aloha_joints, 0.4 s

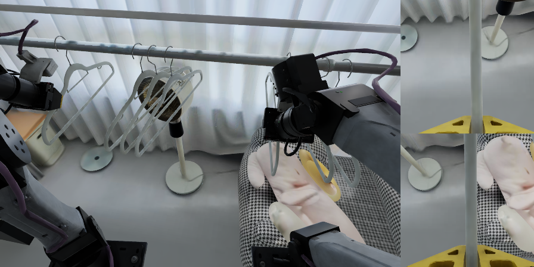R joints 19 57 50 -48 14 20, 260 -186 177, 61 -6 -79, -11 -99 -1, 6. L joints 38 89 75 -49 26 38, 335 402 186, 60 -8 -80, -12 -99 1, 6. Camera -113 -17 568, 67 4 -74, 4 -100 -1
[0.672, 1.549, 1.311, -0.848, 0.456, 0.666, 0.06, 0.325, 0.992, 0.865, -0.829, 0.250, 0.352, 0.06]

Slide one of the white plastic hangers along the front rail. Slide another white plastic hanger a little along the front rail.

[0.683, 1.557, 1.314, -0.829, 0.479, 0.678, 0.00, 0.328, 0.995, 0.871, -0.819, 0.285, 0.366, 0.00]
